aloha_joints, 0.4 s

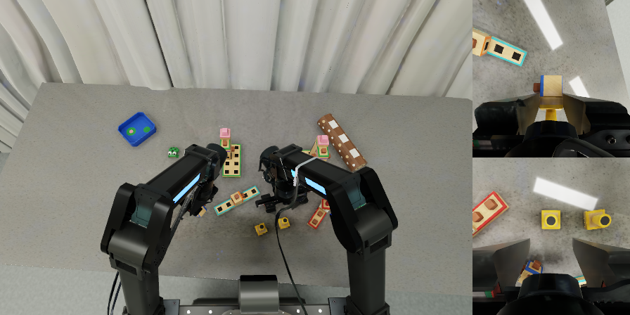R joints 26 125 78 -57 -2 12, 286 -99 74, -24 -6 -97, -24 97 1, 54. L joints -22 116 73 -58 -8 -77, 293 158 114, -13 21 -97, -79 56 23, 31. Camera 55 30 936, 43 1 -90, -1 -100 -2
[-0.378, 2.019, 1.266, -1.013, -0.136, -1.336, 0.37, 0.453, 2.183, 1.368, -1.003, -0.042, 0.209, 0.64]

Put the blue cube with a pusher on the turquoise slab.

[-0.306, 2.079, 1.411, -1.157, 0.109, -1.059, 0.00, 0.454, 2.191, 1.366, -1.010, -0.046, 0.207, 0.63]
